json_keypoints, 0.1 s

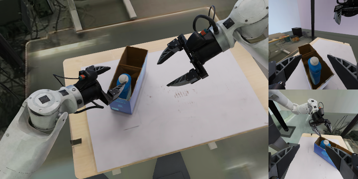R 378 -151 324, -8 82 -57, 100 10 0, 76. L 449 3 245, 44 -82 -38, -88 -48 0, 79. Camera 119 20 807, 42 -11 -90, -25 -97 0
{"right": {"points": [387.8, -248.7, 392.3, 330.2, -155.3, 323.9, 426.2, -146.0, 323.7]}, "left": {"points": [395.8, 101.3, 289.7, 405.2, -20.1, 244.8, 492.0, 27.0, 244.4]}}

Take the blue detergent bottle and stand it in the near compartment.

{"done": true}
